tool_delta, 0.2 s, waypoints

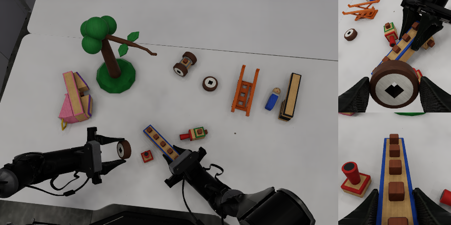R 6 819 171, -59 48 65, 74 1 67, 31. L -134 733 161, 81 51 29, 8 40 -92, 51. Camera 870, 0 94 35, 100 0 0

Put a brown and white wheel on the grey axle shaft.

R469500499500489501488 L500500500500500500489
